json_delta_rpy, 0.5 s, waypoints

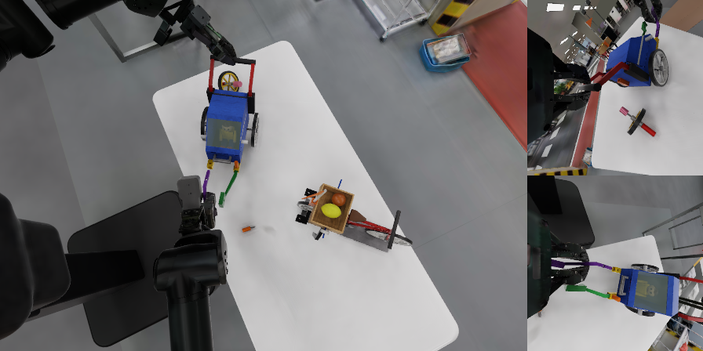R 337 36 97, 12 54 -83, 95 -31 -6, 9. L 587 357 215, 46 -66 -59, 48 74 -47, 16. Camera 449 -166 899, 10 22 -97, 91 -42 0

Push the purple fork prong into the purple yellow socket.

{"right": {"position": {"x": 7.8, "y": 10.0, "z": -0.9}, "rotation": {"roll": 0.1, "pitch": -0.1, "yaw": 0.0}, "grip": 0.04}, "left": {"position": {"x": -0.1, "y": -0.1, "z": 0.1}, "grip": 0.00}}
